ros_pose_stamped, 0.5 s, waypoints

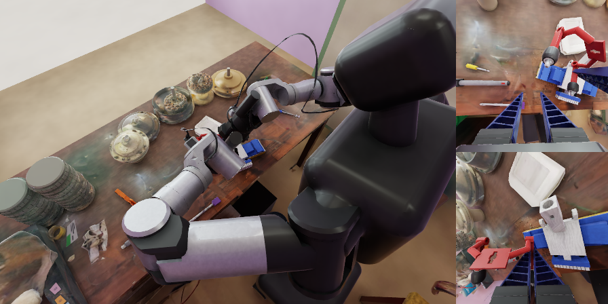R 427 12 111, 37 28 -89, -58 -67 -46, 8. L 384 139 138, 42 -12 -90, -4 -99 11, 38. Camera 49 386 910, 37 -39 -85, -72 -69 0
right_pose: {position: {x: 0.4265, y: 0.0117, z: 0.1108}, orientation: {x: -0.905, y: 0.351, z: -0.129, w: 0.202}}
right_gripper: {position: 0.0079}
left_pose: {position: {x: 0.3841, y: 0.1392, z: 0.1383}, orientation: {x: 0.975, y: -0.010, z: 0.214, w: 0.059}}
left_gripper: {position: 0.0382}

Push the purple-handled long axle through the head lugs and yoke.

right_pose: {position: {x: 0.4263, y: 0.0118, z: 0.1108}, orientation: {x: -0.905, y: 0.351, z: -0.128, w: 0.203}}
right_gripper: {position: 0.0000}
left_pose: {position: {x: 0.3704, y: 0.1558, z: 0.1173}, orientation: {x: 0.945, y: -0.288, z: 0.155, w: -0.002}}
left_gripper: {position: 0.0394}
